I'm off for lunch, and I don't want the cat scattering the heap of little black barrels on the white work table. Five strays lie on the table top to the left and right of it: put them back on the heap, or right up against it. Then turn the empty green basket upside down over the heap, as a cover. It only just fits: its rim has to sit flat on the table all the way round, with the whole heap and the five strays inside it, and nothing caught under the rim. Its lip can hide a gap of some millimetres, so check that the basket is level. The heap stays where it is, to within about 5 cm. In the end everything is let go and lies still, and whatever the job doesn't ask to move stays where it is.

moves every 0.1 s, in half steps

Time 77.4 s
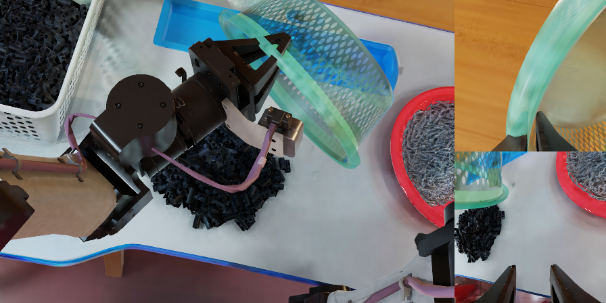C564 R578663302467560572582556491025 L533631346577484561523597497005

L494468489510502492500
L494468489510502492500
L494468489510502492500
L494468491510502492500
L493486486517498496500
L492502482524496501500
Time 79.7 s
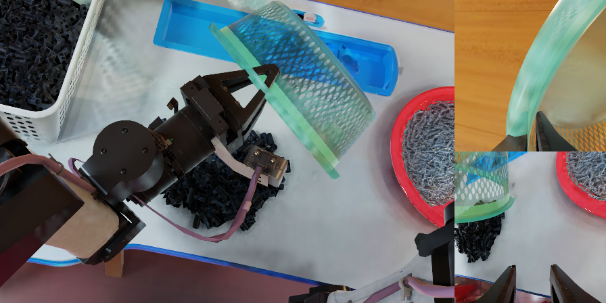C564 R578663302467560572582556491025 L531639341577474559521597515005

L496516501
L496516501
L496516501
L496516501
L496516501
L495516503
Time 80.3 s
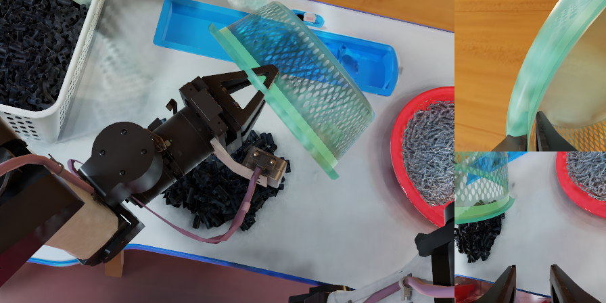C564 R578663302467560572582556491025 L531639341577474559521597516005

L497516503
L500516502
L502514502
L500514502
L499514504
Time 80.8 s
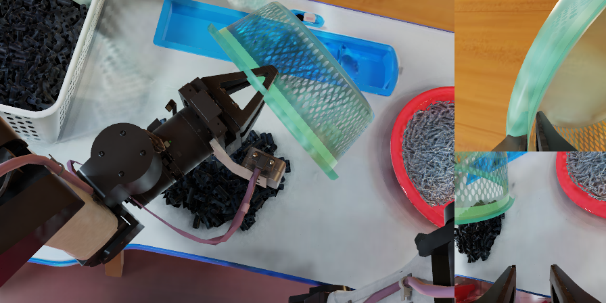C564 R578663302467560572582556491025 L531639341577474559521597516005

L494504507486498516540
L490494510478498526540
L497474512474500533540
L505438515479500530540
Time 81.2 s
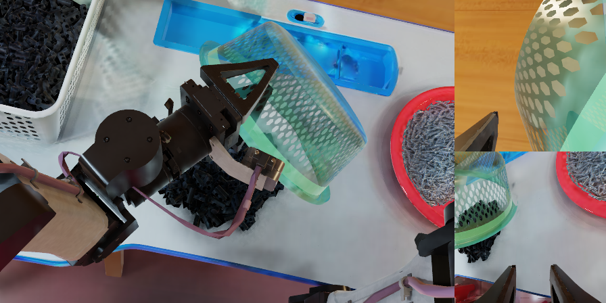C564 R578663302467560572582556491025 L530639341578488561509599507062

L510456519474500533537
L514484521469500540518
L512514519464500545500
L507526514461500547500
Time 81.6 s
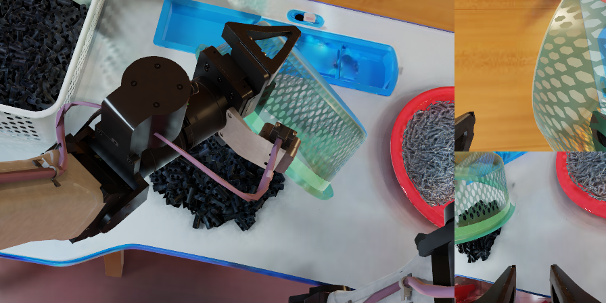C564 R578663302467560572582556491025 L533637343579510561492599494089

L502530509461500547500
L499528504463500547500
L494524499464498545500
L489520494464498545500
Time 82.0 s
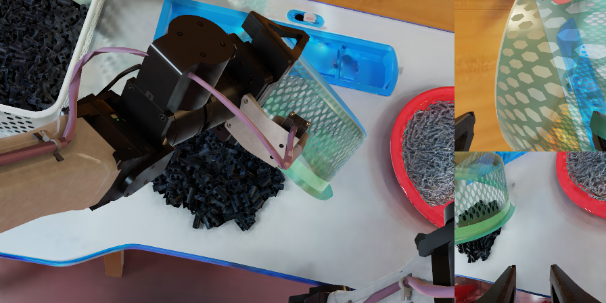C564 R578663302467560572582556491025 L534643345573538556470593477089

L470504477469498538500
L450496465474498533500
L452494465480500524500
L454470466489500514500
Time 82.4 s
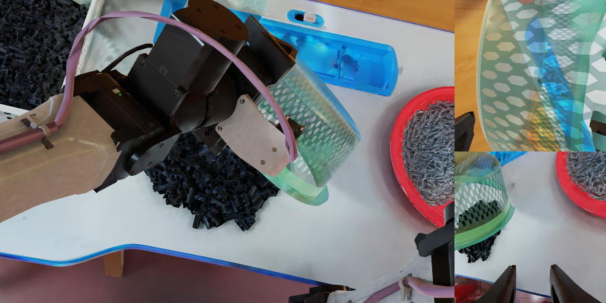C564 R578663302467560572582556491025 L530646341566556551456583465089

L462456469497500505500
L461450471
L464452476
L471460484
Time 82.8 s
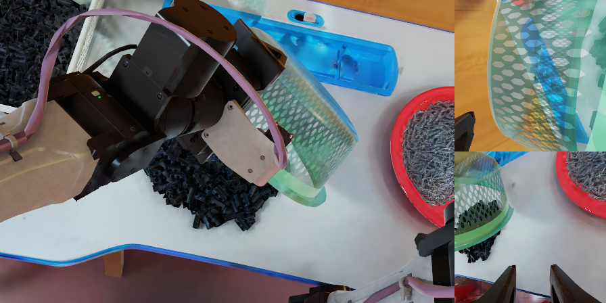C564 R578663302467560572582556491025 L526643338565558550454582465089

L479474492
L483486494500498500500
L486490497498498502500
L488490499
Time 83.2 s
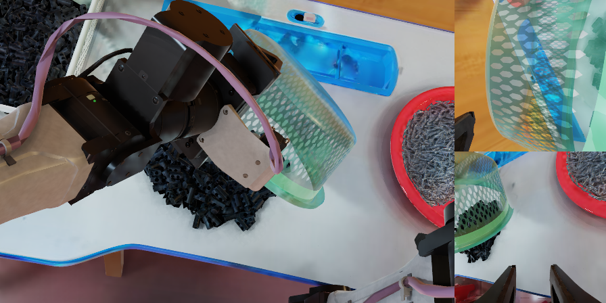C564 R578663302467560572582556491025 L525644337564559549453581464089

L489492502
L491492502
L491492502
L491488502
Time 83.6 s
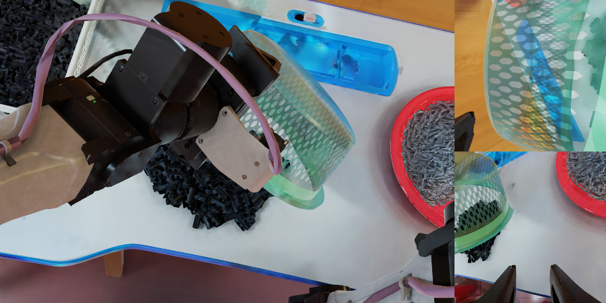C564 R578663302467560572582556491025 L525645337564559549453580464089

L491488504
L491488504
L491488504
L493486505
L493486505
L493488503
L494488501
L496488501
L496486501
L496486501
L496486501
L489486496500500500500
L482488488
L470498477508500490500
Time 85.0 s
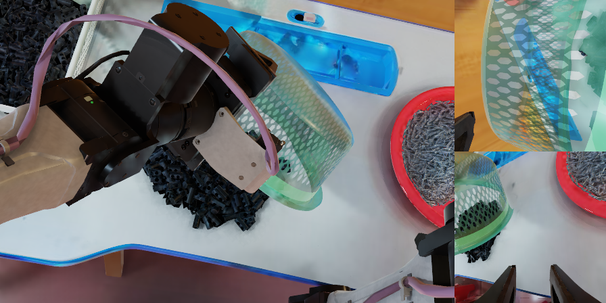C564 R578663302467560572582556491025 L523646336563560549452580463089

L460502469517500477500
L460500469526500465500
L474482480532500458500
L490460492534502454500
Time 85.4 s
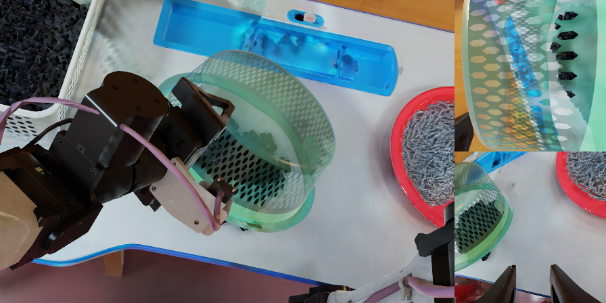C564 R578663302467560572582556491025 L514657329566553553458585467090

L504446501528502463500
L507440504526502465500
L507442506523502468500
L500460498520502472500
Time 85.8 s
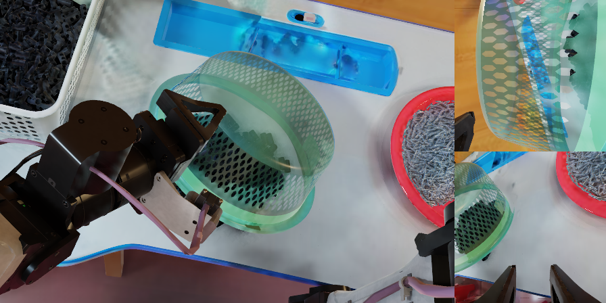C564 R578663302467560572582556491025 L513655328572540557468592476090

L498472498515502477500
L500476498515502479500
L500482500512502480500
L498488498510502482500
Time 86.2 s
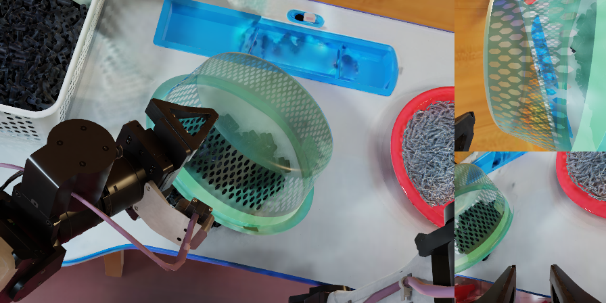C564 R578663302467560572582556491025 L511655327574532559474595481090

L498488498508502483500
L502482500507502485500
L505478503507502487500
L505478503504502489500
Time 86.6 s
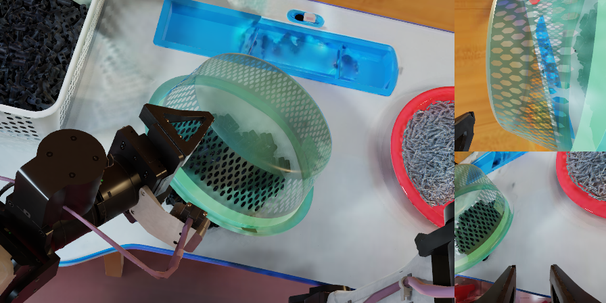C564 R578663302467560572582556491025 L511655327575528560478596484090

L506484501502502492500
L504488501501502494500
L504490501
L504490501
L504490501
L504492501
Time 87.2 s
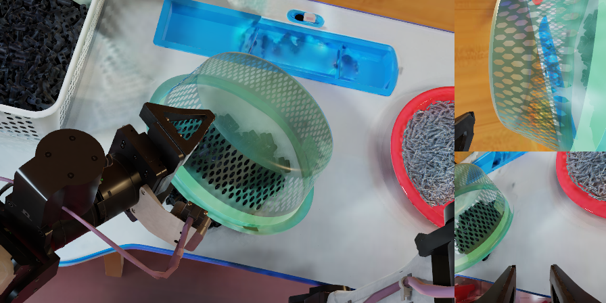C564 R578663302467560572582556491025 L511654327576526560479596485090

L504492501
L502494500
L502496500
hold
hold
